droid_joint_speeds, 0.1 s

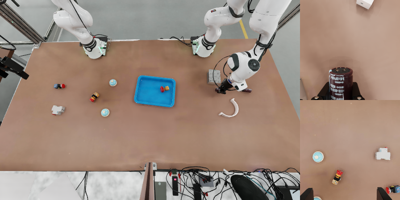R joints 2 -4 -3 -90 -1 94 4, 563 -545 521, 14 -2 -99, -8 -100 0, 88. L joints 8 11 0 -151 -1 162 -61, 421 595 44, 0 0 -100, 94 -34 0, 32. Camera 816 24 948, -33 -1 -94, 0 100 -1

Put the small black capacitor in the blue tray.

[0.00, 0.00, 0.00, 0.00, 0.00, 0.00, 0.00, 0.00, -0.26, -0.33, -0.29, -0.06, -0.03, -0.27, -0.53, 1.00]
